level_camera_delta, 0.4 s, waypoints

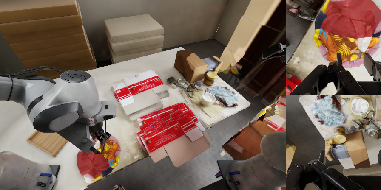R 519 321 470, -1 88 47, -100 0 -3, 87. L -194 571 244, -6 100 -8, -86 -1 50, 43. Camera 720, 0 75 66, 100 0 0

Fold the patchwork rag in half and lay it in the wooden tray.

L547541439491506501499
